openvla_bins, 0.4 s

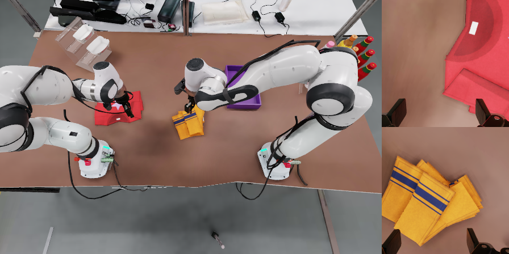R 23 -114 1027, 0 36 93, 61 -74 28, 85. L -362 -95 1082, 6 49 87, -42 -78 47, 85. Camera 1088, 1 -36 -93

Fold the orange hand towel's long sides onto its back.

102 131 140 137 108 73 97 120 140 142 127 132 134 87
